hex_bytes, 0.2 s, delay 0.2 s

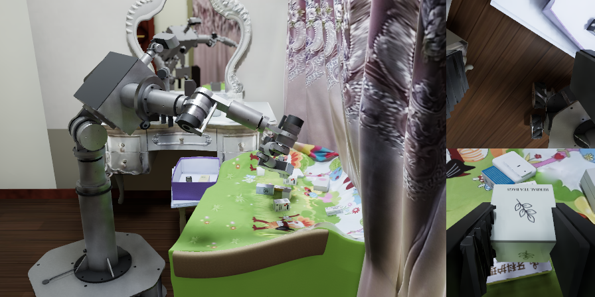R 292 748 1725, 45 54 71, 85 0 -53, 32. L -323 640 2182, -1 100 -1, 60 0 -80, 72. Camera 852, 0 34 94, 100 0 0

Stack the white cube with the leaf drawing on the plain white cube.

76889671D81E7DB7EC927800800800800800800001
